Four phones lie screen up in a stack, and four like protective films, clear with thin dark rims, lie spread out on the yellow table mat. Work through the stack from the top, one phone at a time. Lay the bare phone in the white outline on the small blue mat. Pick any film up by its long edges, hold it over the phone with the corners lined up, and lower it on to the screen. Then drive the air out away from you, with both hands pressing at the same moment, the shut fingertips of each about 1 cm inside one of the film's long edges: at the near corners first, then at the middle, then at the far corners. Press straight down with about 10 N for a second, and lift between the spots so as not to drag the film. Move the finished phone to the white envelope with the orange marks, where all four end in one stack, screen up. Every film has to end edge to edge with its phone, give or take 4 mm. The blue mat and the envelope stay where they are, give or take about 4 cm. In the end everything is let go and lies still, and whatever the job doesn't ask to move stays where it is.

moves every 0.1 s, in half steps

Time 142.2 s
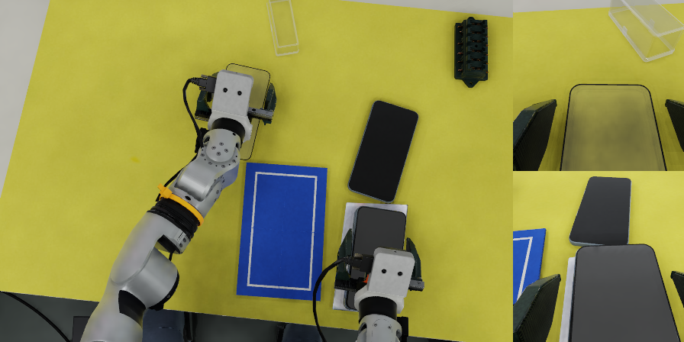C578 R539729274518548586598501479080e556707196 L491738334519549585597503476079e462700259

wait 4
R504498526498502500500
R508494550498506500500
R515498569494510500500
R519508571488512501500
R514514557486508503500
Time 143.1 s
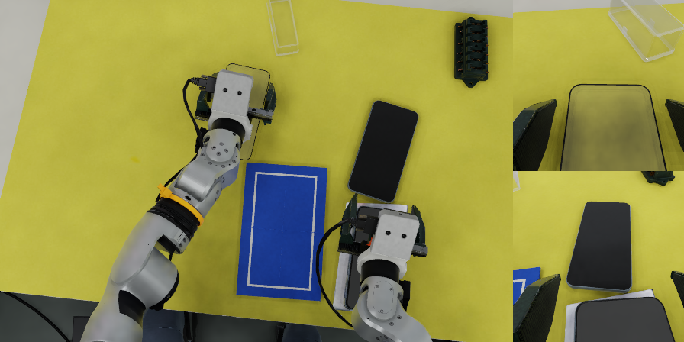C578 R541726287522547585597502475080e556710209 L491738334519549585597503476079e462700259

R514522557486508503500
R515524565488510503500
R515520563492508501500
R517526561490508501500
R515526559490508501500
